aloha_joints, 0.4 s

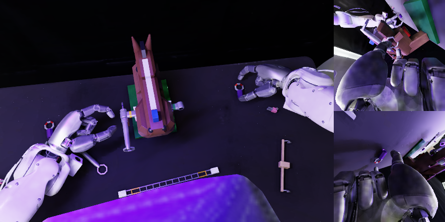R joints 84 -41 -34 47 -52 -6 19, 575 -293 28, 4 50 -87, -96 25 9, 68, tips -57 -54 197, -56 -137 202, -27 -77 97, -7 -80 92, 12 -87 82. L joints 35 -45 35 78 -71 -12 29, 474 118 123, 10 -96 -26, 99 10 1, 24, tips -46 75 188, -44 112 194, -27 81 96, -7 82 90, 12 88 79. Camera 173 13 798, 42 -6 -91, -13 -99 0
[0.604, -0.793, 0.606, 1.353, -1.236, -0.210, 0.512, 0.26, -0.046, 0.075, 0.188, -0.044, 0.112, 0.194, -0.027, 0.081, 0.096, -0.007, 0.082, 0.090, 0.012, 0.088, 0.079, 1.458, -0.708, -0.594, 0.817, -0.912, -0.110, 0.325, 0.72, -0.057, -0.054, 0.197, -0.056, -0.137, 0.202, -0.027, -0.077, 0.097, -0.007, -0.080, 0.092, 0.012, -0.087, 0.082]

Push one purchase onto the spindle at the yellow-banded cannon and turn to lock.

[0.604, -0.793, 0.606, 1.353, -1.236, -0.210, 0.512, 0.29, -0.046, 0.075, 0.188, -0.044, 0.111, 0.193, -0.027, 0.081, 0.096, -0.007, 0.082, 0.090, 0.012, 0.088, 0.079, 1.436, -0.691, -0.591, 0.784, -0.906, -0.113, 0.340, 0.75, -0.056, -0.055, 0.197, -0.056, -0.137, 0.202, -0.027, -0.077, 0.097, -0.007, -0.080, 0.092, 0.012, -0.087, 0.082]
